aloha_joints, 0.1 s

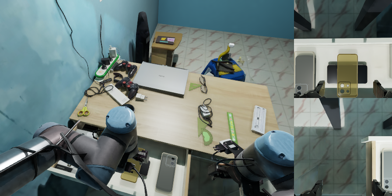R joints -56 -74 -134 -62 90 35, 345 -241 129, 0 0 -100, 2 100 0, 88. L joints -99 -83 -132 -56 90 -7, 341 121 102, 0 0 -100, 3 100 0, 88. Camera 151 7 762, 61 15 -78, 24 -97 1
[-1.727, -1.451, -2.304, -0.971, 1.571, -0.122, 1.00, -0.986, -1.287, -2.344, -1.089, 1.578, 0.619, 1.00]

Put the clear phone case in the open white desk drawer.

[-1.708, -1.432, -2.303, -0.990, 1.572, -0.103, 1.00, -0.986, -1.287, -2.344, -1.089, 1.578, 0.619, 1.00]
